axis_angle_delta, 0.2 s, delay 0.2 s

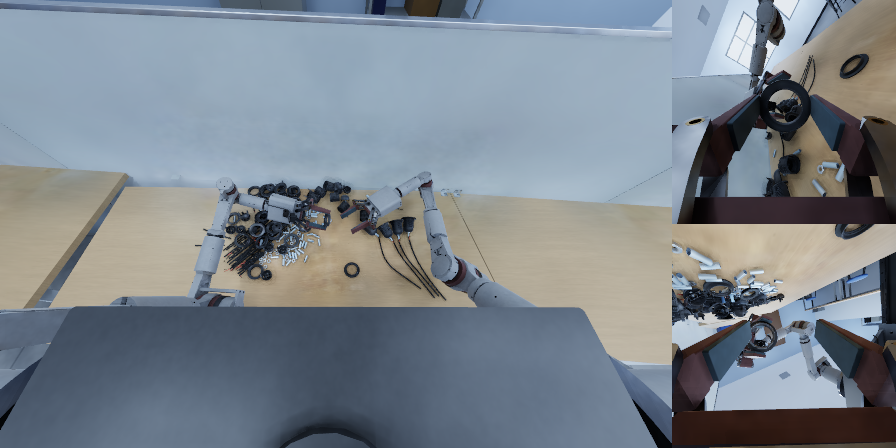R 479 -46 112, -47 85 -21, -88 -43 21, 69. L 487 27 122, -19 -97 -14, -50 22 -84, 55. Base. Head 0 60. Camera 117 -2 744, 50 -1 -87, 0 -100 1

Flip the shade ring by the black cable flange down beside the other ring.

right position: 1.6 1.0 0.3; rotation: -0.22 0.93 -0.29 33.9; gripper: 7.0
left position: 0.2 -0.1 0.3; rotation: -0.70 -0.70 0.10 0.5; gripper: 4.4
base: 0.0 0.0 0.0
